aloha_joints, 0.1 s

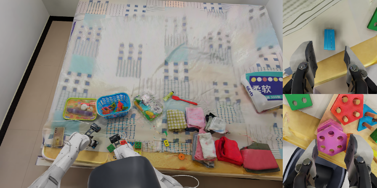R joints -79 -95 42 -70 -84 24 69, 338 70 77, 25 11 -96, 41 -91 0, 46. L joints 71 -57 -44 -69 53 -15 -48, 415 272 74, 23 -17 -96, -58 -81 0, 46. Camera 55 -38 1428, 47 -3 -88, -6 -100 0
[1.238, -0.995, -0.775, -1.196, 0.918, -0.253, -0.840, 0.37, -1.378, -1.652, 0.738, -1.228, -1.463, 0.422, 1.203, 0.36]

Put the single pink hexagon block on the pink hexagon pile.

[1.238, -0.996, -0.774, -1.195, 0.919, -0.254, -0.837, 0.36, -1.374, -1.659, 0.740, -1.215, -1.460, 0.421, 1.197, 0.31]
